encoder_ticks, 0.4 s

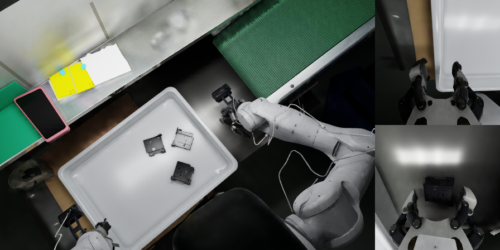R joints -72 -31 53 -100 -30 28 52, 387 -343 17, 35 0 -94, 2 -100 0, 101. L joints 87 -37 -71 -125 43 41 -77, 315 296 115, 26 1 -97, 6 -100 0, 58. Camera 204 3 1305, 19 -13 -97, -58 -81 0
1227,1690,2653,907,1709,2364,2645,101,3036,1630,1239,629,2539,2510,1170,58

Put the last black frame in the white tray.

1223,1680,2649,918,1706,2370,2636,103,3036,1630,1239,629,2539,2510,1170,60
